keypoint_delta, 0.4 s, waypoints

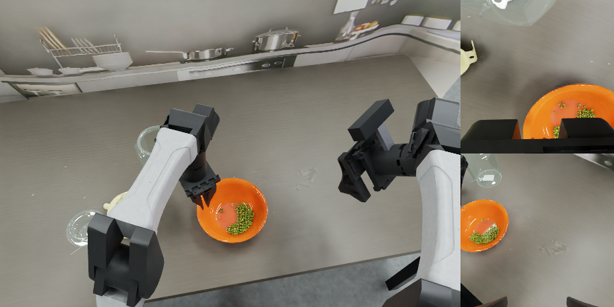R 257 611 368, -47 74 48, 70 -1 71, 74. L -61 722 364, -3 100 4, 86 1 51, 11. Camera 824, 0 82 58, 100 0 0

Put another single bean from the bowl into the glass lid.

R500500500500500500500500500 L532547502499499507500500505
